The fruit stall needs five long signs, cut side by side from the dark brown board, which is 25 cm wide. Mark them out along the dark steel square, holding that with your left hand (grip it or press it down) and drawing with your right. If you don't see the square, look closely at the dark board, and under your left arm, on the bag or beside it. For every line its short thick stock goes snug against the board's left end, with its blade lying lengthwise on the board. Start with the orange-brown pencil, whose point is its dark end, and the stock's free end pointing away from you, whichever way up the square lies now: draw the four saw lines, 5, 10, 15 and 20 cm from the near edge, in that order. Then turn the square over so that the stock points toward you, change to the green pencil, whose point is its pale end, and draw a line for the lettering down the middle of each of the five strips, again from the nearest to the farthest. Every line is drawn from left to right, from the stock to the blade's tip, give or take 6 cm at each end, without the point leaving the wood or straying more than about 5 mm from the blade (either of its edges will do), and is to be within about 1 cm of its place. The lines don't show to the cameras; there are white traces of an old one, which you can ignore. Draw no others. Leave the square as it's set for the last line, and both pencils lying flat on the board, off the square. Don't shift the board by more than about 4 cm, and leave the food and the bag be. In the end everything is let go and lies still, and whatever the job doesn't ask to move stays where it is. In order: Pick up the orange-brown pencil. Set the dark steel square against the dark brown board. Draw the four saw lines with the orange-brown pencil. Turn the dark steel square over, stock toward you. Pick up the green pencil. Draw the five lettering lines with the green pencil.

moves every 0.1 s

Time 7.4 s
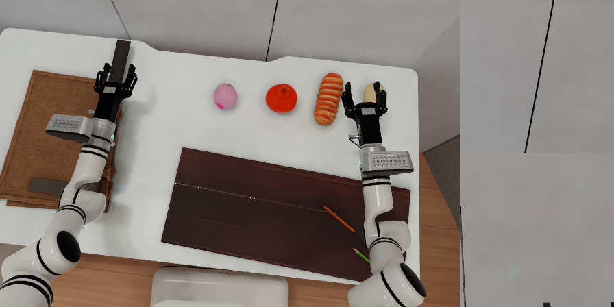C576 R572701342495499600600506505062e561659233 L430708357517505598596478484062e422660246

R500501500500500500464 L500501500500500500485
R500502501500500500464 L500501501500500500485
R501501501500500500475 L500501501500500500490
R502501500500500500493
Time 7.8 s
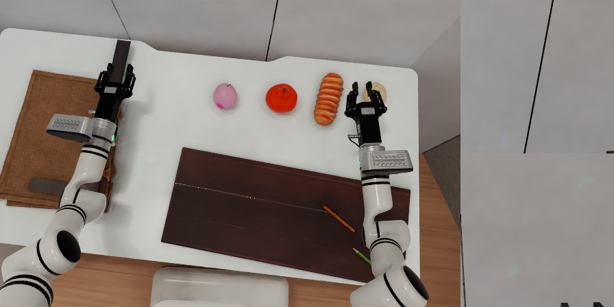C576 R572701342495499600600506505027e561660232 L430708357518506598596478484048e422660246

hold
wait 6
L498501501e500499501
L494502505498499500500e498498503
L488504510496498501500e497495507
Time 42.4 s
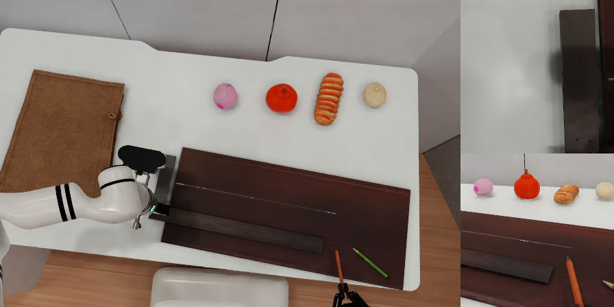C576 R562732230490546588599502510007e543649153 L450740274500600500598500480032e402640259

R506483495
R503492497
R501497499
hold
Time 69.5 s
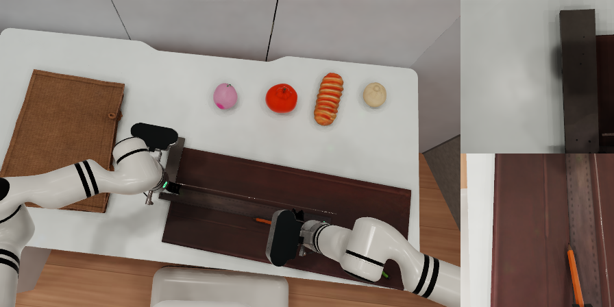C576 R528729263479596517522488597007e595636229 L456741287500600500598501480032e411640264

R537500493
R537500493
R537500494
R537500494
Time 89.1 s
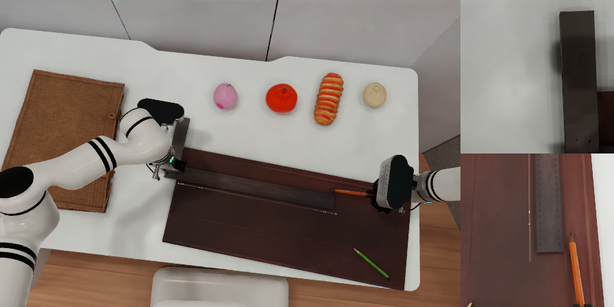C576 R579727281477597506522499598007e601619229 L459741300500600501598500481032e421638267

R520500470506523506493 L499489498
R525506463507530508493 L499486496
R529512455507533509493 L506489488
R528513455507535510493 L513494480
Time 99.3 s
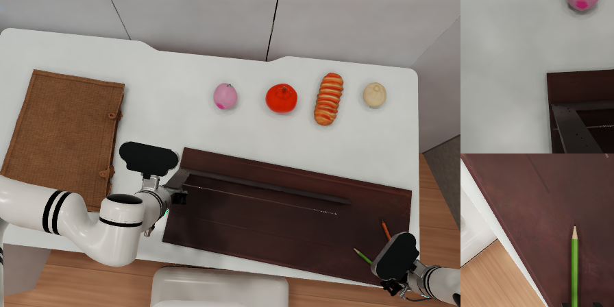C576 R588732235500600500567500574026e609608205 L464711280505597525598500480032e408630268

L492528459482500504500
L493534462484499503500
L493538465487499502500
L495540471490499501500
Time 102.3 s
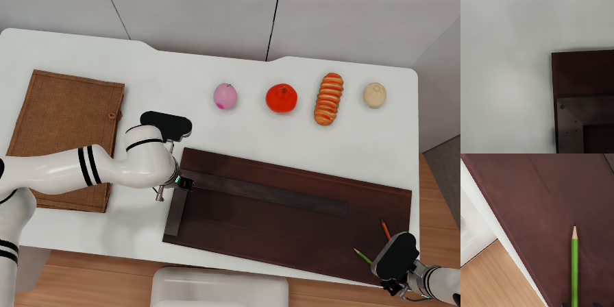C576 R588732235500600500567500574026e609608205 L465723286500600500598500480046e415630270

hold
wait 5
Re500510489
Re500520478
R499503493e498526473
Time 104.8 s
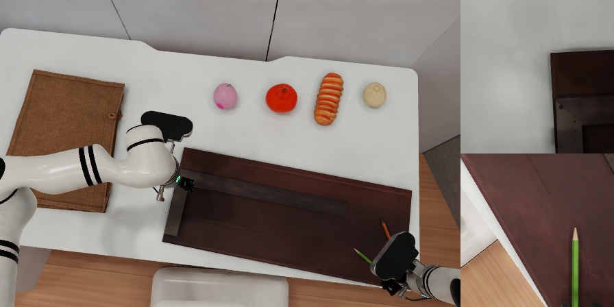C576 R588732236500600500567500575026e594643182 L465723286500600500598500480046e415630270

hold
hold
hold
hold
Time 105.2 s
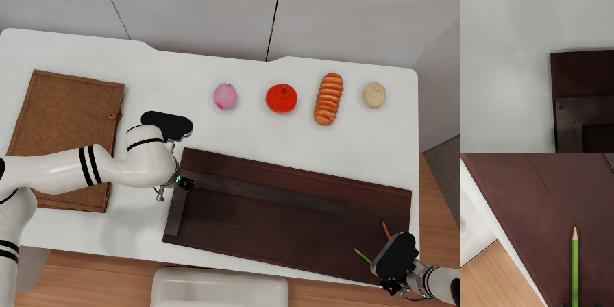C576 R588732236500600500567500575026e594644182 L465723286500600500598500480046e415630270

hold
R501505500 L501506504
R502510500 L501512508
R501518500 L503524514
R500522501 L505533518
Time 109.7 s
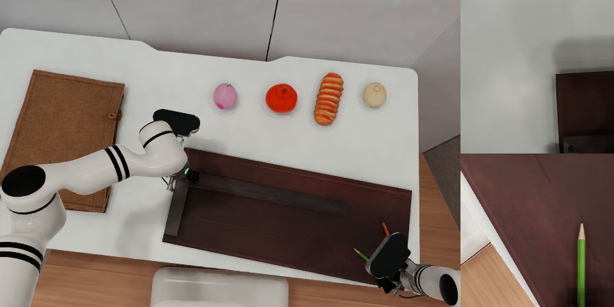C576 R589742235500600500566500575014e591648183 L467740294500600500598500479046e424638268

R499501500500500500483 L499501500500500500489
R499500500500500500487 L499501500500500500489
R498500500500500500494 L498501500500500501492
R499500500500500500494 L498500500
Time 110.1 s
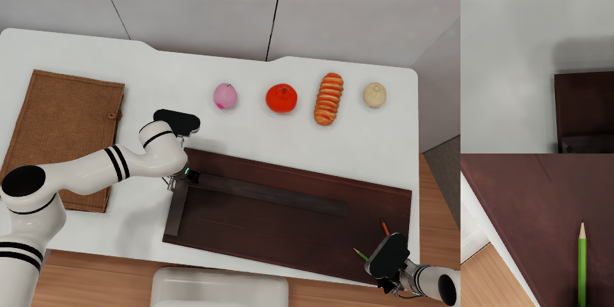C576 R589743235500600500566500575006e591648183 L467740294500600500598500479038e424638268

R499500501500500500494 L498500500
L498500500
L498501500
L498502500
L498501500500500500463
L498501500500500500463
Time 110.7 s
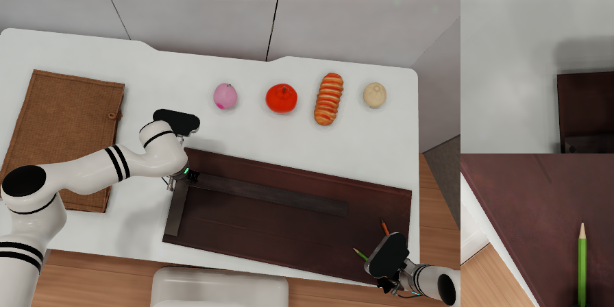C576 R589743236500600500566500575006e591648183 L467740294499600500598501479032e424638268

L500501499500500500469
L500501499500500500468
L500501499500500500468
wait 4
R500495499 L500499499
R500491499 L500496498
R493486498500507500494 L495493490
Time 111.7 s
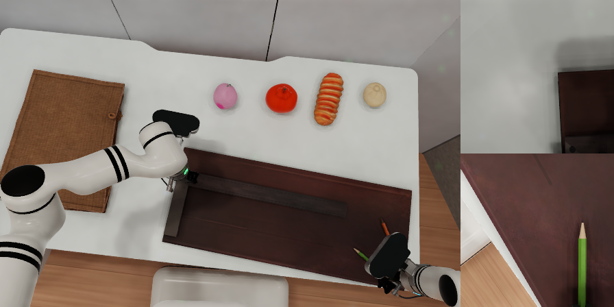C576 R588740235500600500568500573006e590648182 L466740293499600500598501480032e423638268

R485483496500513500494 L491491483
R472489492500522501494 L485493473500499499490
R463495489500531501494 L480495467
R456499488500533501494 L477497462
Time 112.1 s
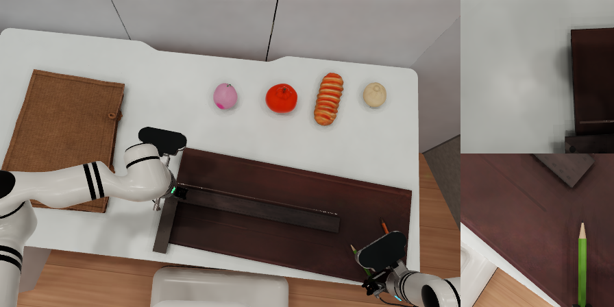C576 R577736232501600500590499543006e584652180 L459738281499600501598501480032e412638265

R454501489501533501494 L477497462500499499490
R463506492501526501494 L480498464
R472510494500519501494 L482500467500499499490
R486511497500510501494 L489503478
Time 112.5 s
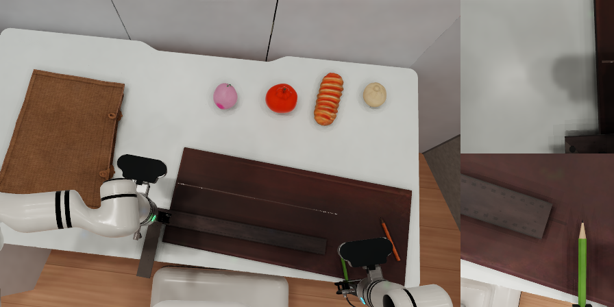C576 R565739230500600500599500511006e572659177 L450738268499600501598501481032e401639260

R493511499 L495506486
R500508499 L502506495
R500504500 L505505497
R500502500 L504502499
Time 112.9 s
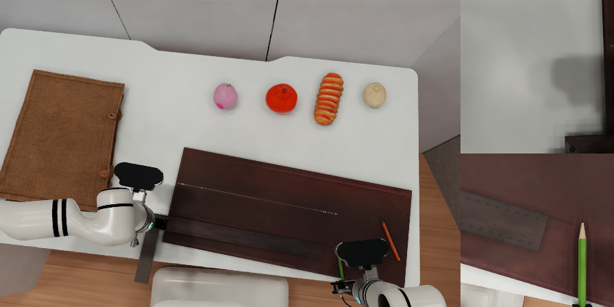C576 R564742230500600500600500509006e570660176 L449740266499600501598501482032e400640258

L503500499
R500500500500500500514 L503499500
R500499500500500500509 L503499500
R500496499500500500509 L503499500
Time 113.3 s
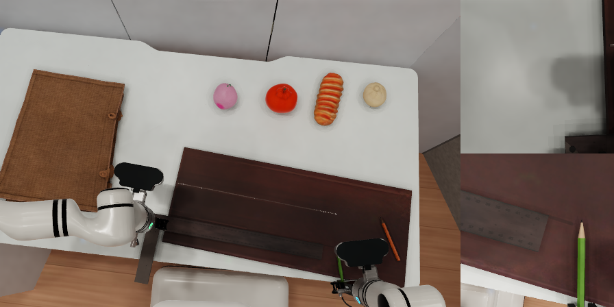C576 R564742229500600500600500509015e570660175 L449741266499600501598501482032e400640257

R500493499 L503499500
R501490497505501503506e507487481 L503499500
R501488495510501506505e505477464 L502499500
R503490492516503511500
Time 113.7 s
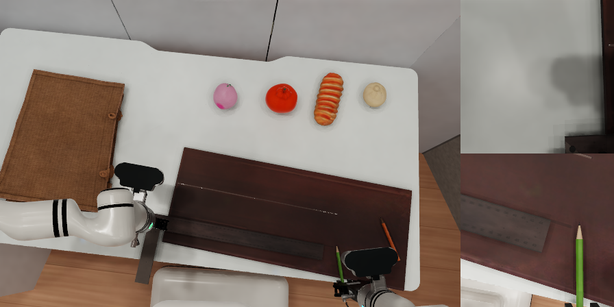C576 R563738230493599512599506510021e570654167 L449740265499600501598501482032e400640257

R502494491521504515500
R504497487523506515500
R506497487523508514500
R508498490523509508500
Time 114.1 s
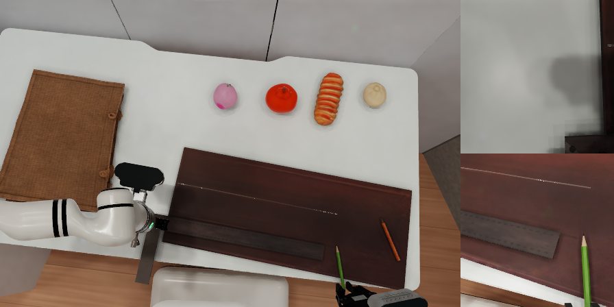C576 R562735228476586545597520514021e564638148 L450740265500600501598501482032e400640257

R508499493523508503500
R505500496524509500500
R502499500526509498500
R497499503526509497500
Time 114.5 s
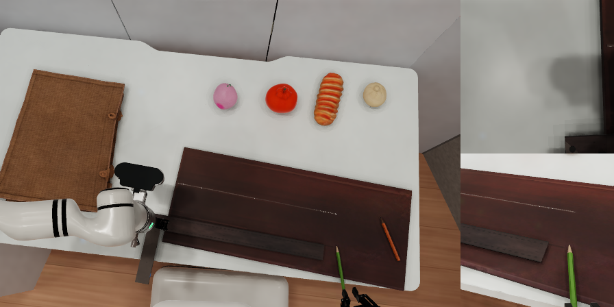C576 R565735226482570569598510516021e548640147 L450740266500600501598501482032e400640257

R495499505525508497500
R495500506520505499500
R496502507515504500500
R499506508508502500500
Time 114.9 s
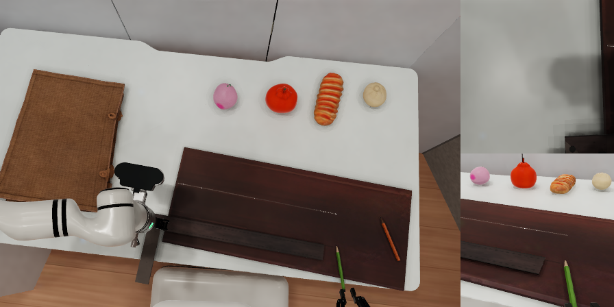C576 R564737227491548587599500510021e544652156 L450740266500600501598501482032e400640257

R498511507503501501500e515510511
R500510506e514507508
R504510503
R504506503
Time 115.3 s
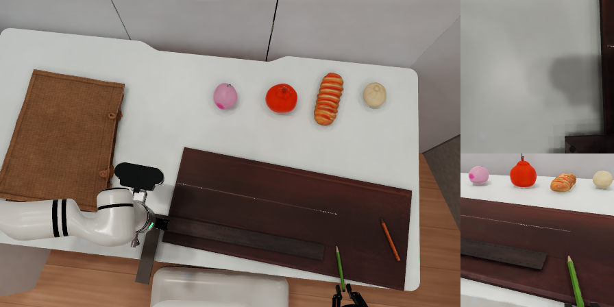C576 R564741229491547588599501510021e548655159 L450740266500600501598501482032e400640257

R502502503
R502500502501500500479
R502500501501500500479
R502499501500500500488
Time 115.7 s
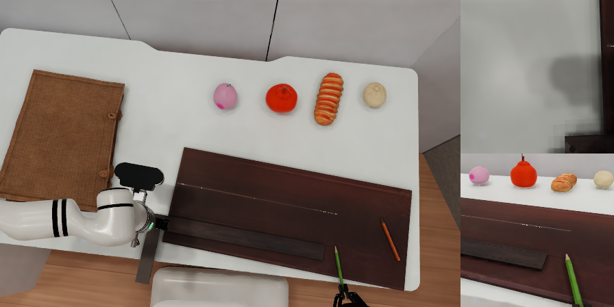C576 R564741229490546588599501510006e549656161 L450740266500600501598501482032e400640257

R502499500500501500494
R501499499500500499494
R500500499500500500494
hold
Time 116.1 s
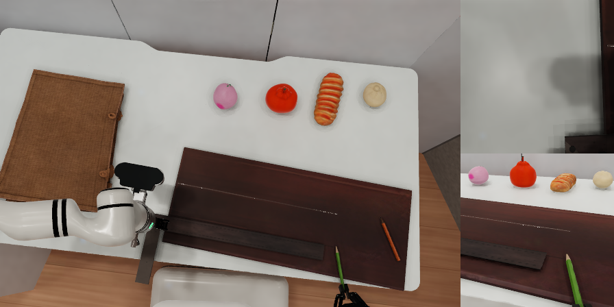C576 R564741229491547588599501510006e548656160 L450740266500600501598501482032e400640257

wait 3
R501494500
R501488500
R499479499
R499472498
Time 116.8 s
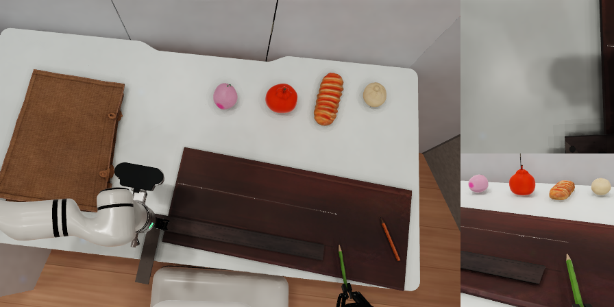C576 R564734230491546588600502510006e545652156 L450740266500600501598501482032e400640257

R500476497
R500484496e497482485
R499493497e502489490
R503497497
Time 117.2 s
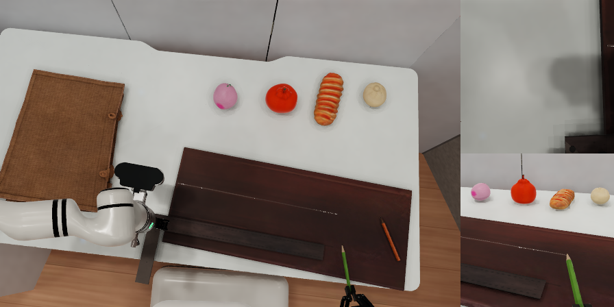C576 R564729229491546588599501510007e543646151 L450740266500600501598501482032e400640257

hold
hold
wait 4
R500499501497495497494 L502501500
R500498503494491495494 L504501499
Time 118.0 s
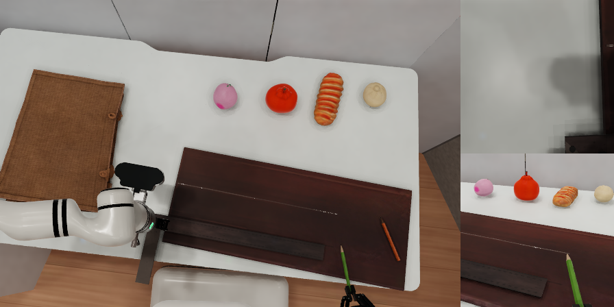C576 R564728230488549586599499514006e546644149 L450740265500600501598500482032e400640257

R501494504489481490494 L506502499
R500491505485473486494 L506503500
R503488506483469482494 L505503500
R503489505482467481494 L503502500
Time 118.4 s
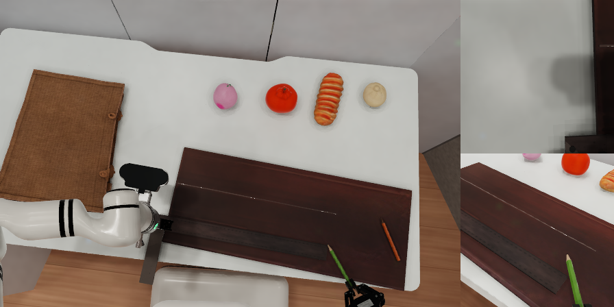C576 R563725232471569566588492547006e563633147 L452741265500600501598501482032e402641258

R505488506482465481494 L502501499
R507488507482464481494 L502501499
R508487508483463480494
R509487510484462480494
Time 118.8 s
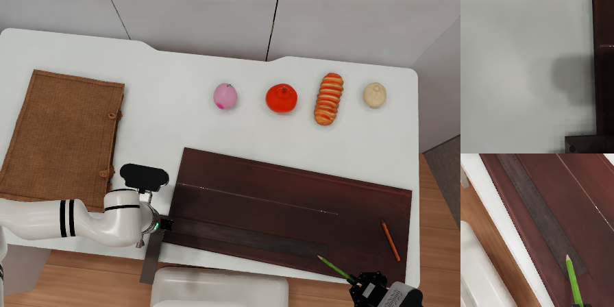C576 R563722234465588533561494579006e594619161 L452741265499600501598501482032e402641258

R508493510487468483494
R507499512491476487494
R503504508495486493494
R502507507499494497494
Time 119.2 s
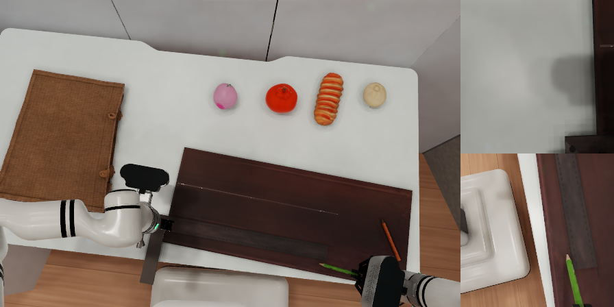C576 R565721236474596508530500595006e606619184 L452741265499600501598501482032e402642258

R501506502
R500502501
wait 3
L499499500
L499498500
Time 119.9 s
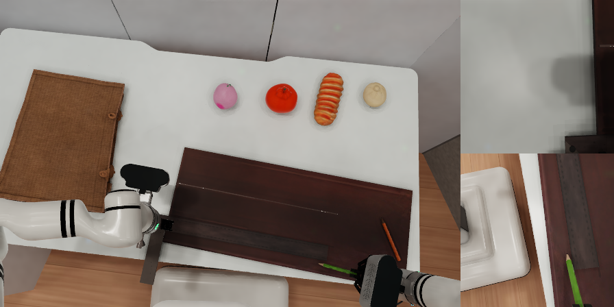C576 R565722237475596507529500596007e606620185 L452741265500600501598501482032e402642258

L498498500499501500490
L497497501
L498499503
L499501503
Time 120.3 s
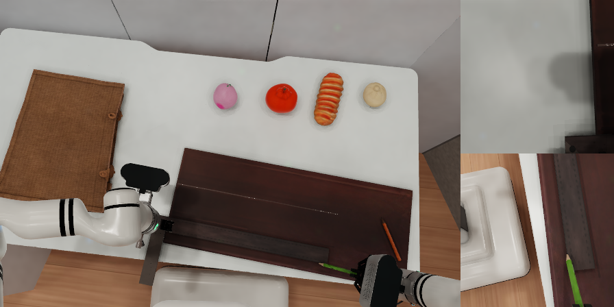C576 R565722237475596508529500596007e606620185 L452741265500600500598500481032e402641258

L500502502
L500501502
hold
hold
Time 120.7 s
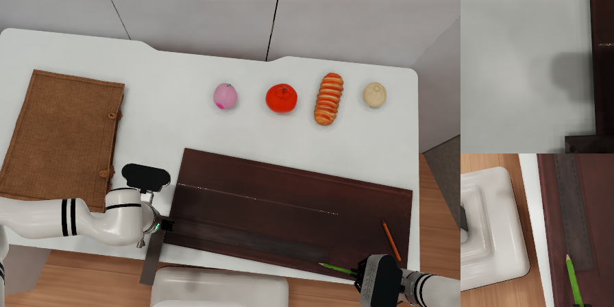C576 R565722237475596508529500596007e606621185 L452741265499600499598500481032e403641258

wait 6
R491500501
R482500503
R459499506
R444499509
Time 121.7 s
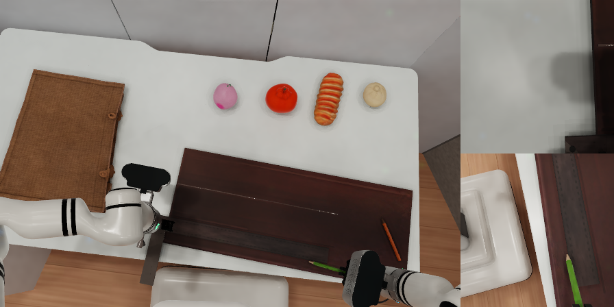C576 R559723237476597507532501595007e605625188 L452741265499600499598500481032e403641258

R429497513502497502494
R425497515502497502494
R421497516502497502494
R419497517502497502494
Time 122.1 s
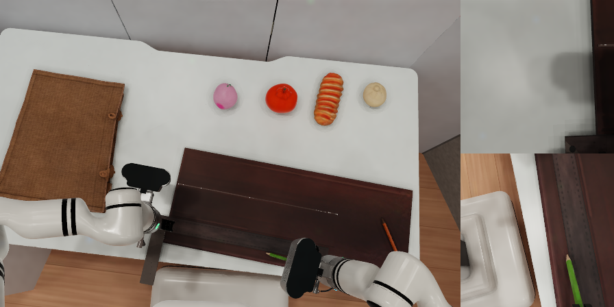C576 R533723243477597507532501595006e596645205 L453741265499600500598500481032e403641258

R417496516502497502494e440540559
R418496514501497502494e434530554
R420496513501497502494
R420497511501498502494
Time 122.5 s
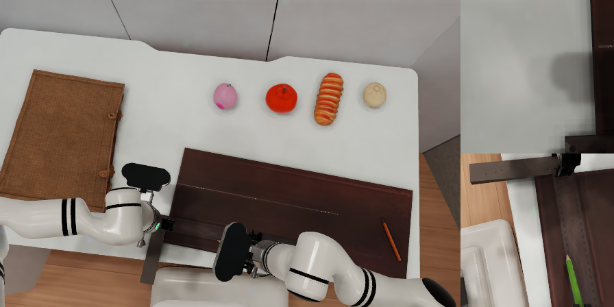C576 R503723250476597508532500595006e571659227 L453741265500600500598500481032e403641258

R430498508500497502494
R440499506e451493528 L499500497
R463501503e473489524 L499500496
R480501500 L499500497
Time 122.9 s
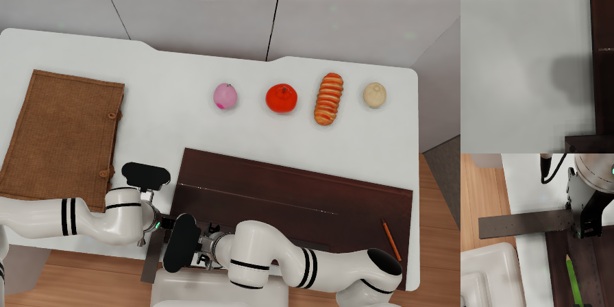C576 R480723254474596508530501595006e552658238 L453741266500600501598500481032e403641258

R494501500 L499501497
R497500500e499497505 L499501497
Re500497504 L499500498
hold
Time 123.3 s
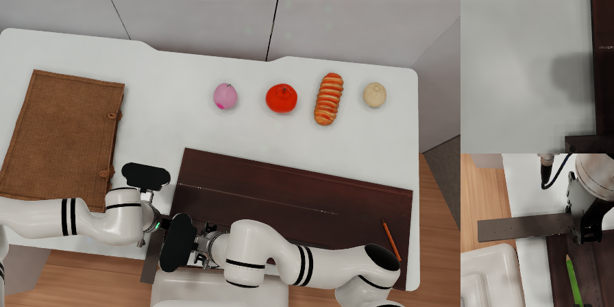C576 R479723254474596508530500596006e552657240 L453741265500600500598500481032e403641258

hold
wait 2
R500503499
R499505500
R499507501
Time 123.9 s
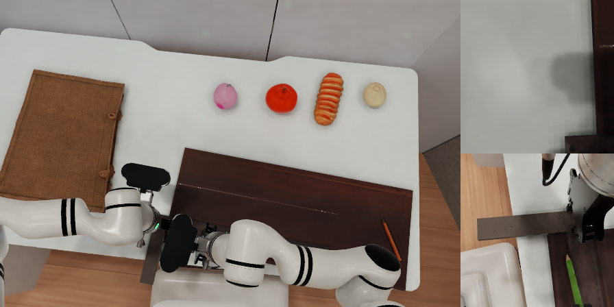C576 R479724254474596507529501596006e552656240 L452741265500600500598500481032e403641258

R499507502e503490511
R499505500e504487515
R501502503
R500501503
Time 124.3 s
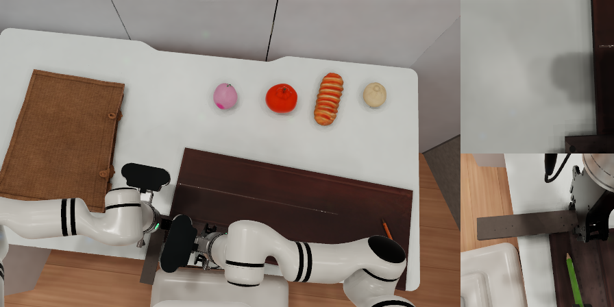C576 R478726253474596507529501596006e553654243 L452741265500600500598500481032e403641258

R500501503
R500501502
hold
hold
hold
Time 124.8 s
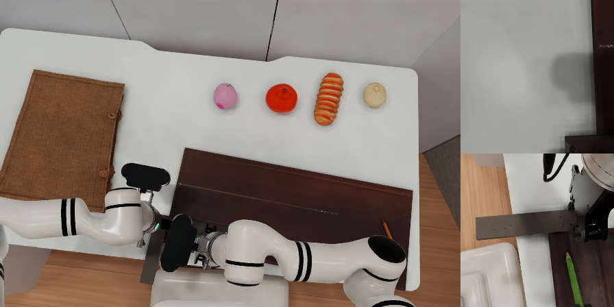C576 R478726253474596507529501596006e553654243 L452741265500600500598500481032e403641258

hold
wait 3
R502500499
R504500499
R511500498
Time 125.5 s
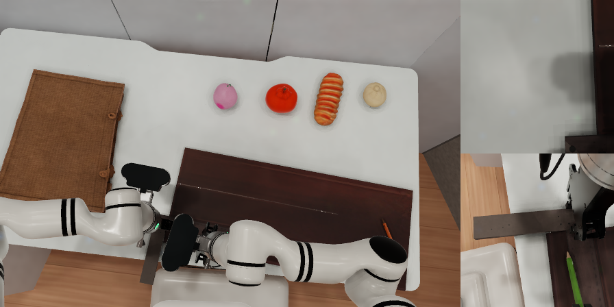C576 R479726254474596508530501596006e554654243 L452741265500600500598500481032e403641258

R516500497e516492505
R523501496e524491504
R529500497
R534500496
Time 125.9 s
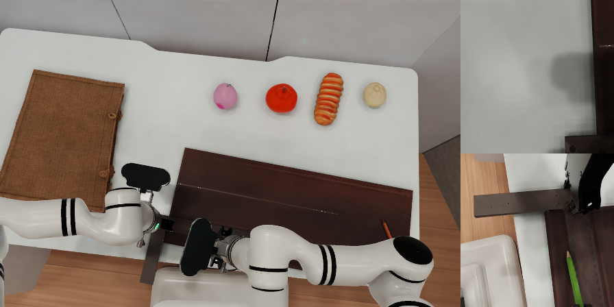C576 R488726252474596508529500596007e564651242 L452741265500600500598500481032e403641258

R535500495
R536501494
R536501494
R537500494
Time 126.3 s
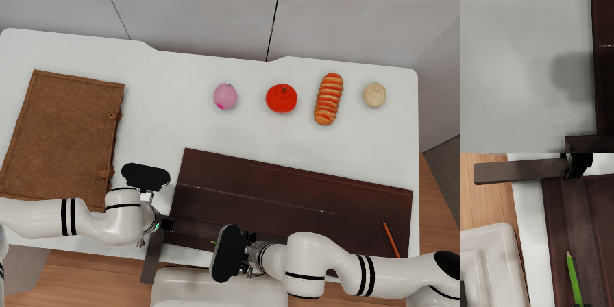C576 R500726250474596508529500596007e576649237 L452741265500600500598500481032e403641258

R537500494
R537501494
R537501494
R537501494e530486473
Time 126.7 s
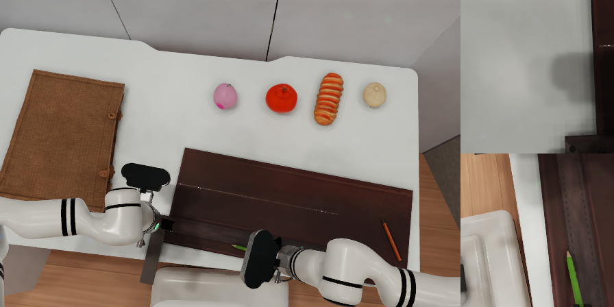C576 R515727247474596508528500596007e590643228 L452741265500600500598500481032e403641258

R537500493e528484472
R537500492
R537500493
R537500494
